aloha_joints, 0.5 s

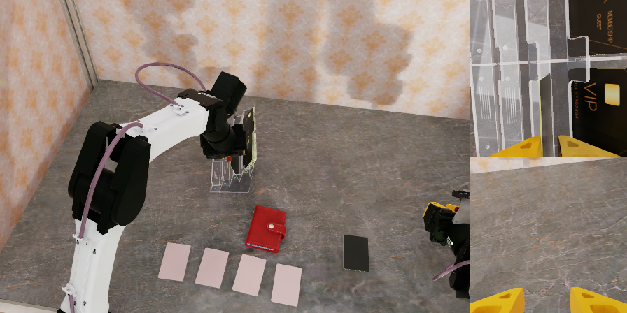R joints -14 91 24 44 -20 0, 391 -342 98, 92 13 -36, 9 -99 -14, 27. L joints -17 121 100 -43 2 -32, 475 119 98, 39 -18 -90, 14 -96 25, 10. Camera -193 -1 868, 64 11 -76, 17 -99 0
[-0.296, 2.105, 1.745, -0.754, 0.040, -0.564, 0.10, -0.242, 1.587, 0.425, 0.769, -0.357, 0.004, 0.29]

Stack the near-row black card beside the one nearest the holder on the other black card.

[-0.293, 2.105, 1.756, -0.764, 0.041, -0.561, 0.00, -0.242, 1.587, 0.425, 0.769, -0.357, 0.004, 0.30]
